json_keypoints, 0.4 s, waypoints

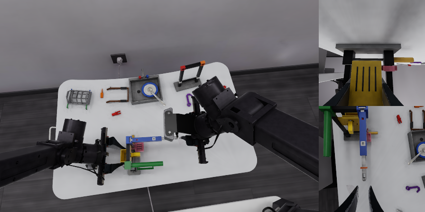R 266 -92 174, 7 45 -89, 100 -9 3, 16. L 242 93 65, -8 -76 -64, 99 -10 -1, 40. Camera 135 -7 743, 37 -5 -93, -13 -99 0
{"right": {"points": [257.1, -146.3, 280.8, 247.7, -90.2, 173.6, 283.4, -93.4, 174.8]}, "left": {"points": [252.0, 184.3, 142.3, 271.7, 89.8, 65.1, 212.1, 96.1, 65.4]}}

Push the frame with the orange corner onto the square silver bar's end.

{"right": {"points": [298.3, -155.5, 277.9, 292.4, -87.8, 169.0, 373.8, -127.2, 178.0]}, "left": {"points": [251.8, 184.3, 142.4, 251.6, 91.8, 65.2, 231.7, 93.9, 65.4]}}
